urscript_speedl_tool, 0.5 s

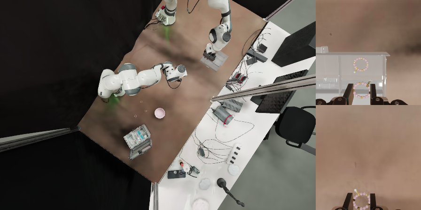R 196 1245 337, -1 100 1, 87 1 -49, 25. L 534 1172 564, -1 100 1, -82 -1 58, 26. Camera 1294, 0 100 3, 100 0 0

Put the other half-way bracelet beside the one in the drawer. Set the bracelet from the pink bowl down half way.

speedl(in_tool([0.011, -0.001, 0.061, -0.01, 0.00, 0.00]), a=5) # right
rq_move(109) # right
speedl(in_tool([-0.008, -0.002, 0.067, 0.00, 0.00, 0.00]), a=5) # left
rq_move(254) # left
